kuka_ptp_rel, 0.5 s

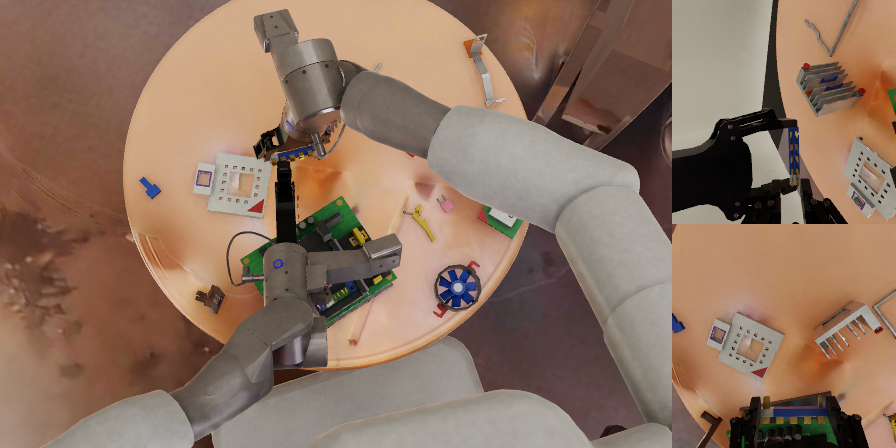R joints 57 6 -80 -44 123 44 -49, 494 -23 149, 8 15 -99, -2 -99 -15, 62. L joints -29 18 90 -77 24 52 16, 456 -3 164, 88 -21 -44, -41 14 -90, 18. Camera 113 32 1304, 22 -7 -97, -30 -95 0

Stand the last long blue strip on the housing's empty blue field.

R: PTP_REL {A1 -0.06, A2 -0.07, A3 0.00, A4 0.14, A5 -0.16, A6 0.00, A7 0.16}
R: GRIP(48.6)
L: PTP_REL {A1 0.06, A2 -1.11, A3 -0.29, A4 1.94, A5 0.01, A6 -0.86, A7 0.13}
L: GRIP(17.0)
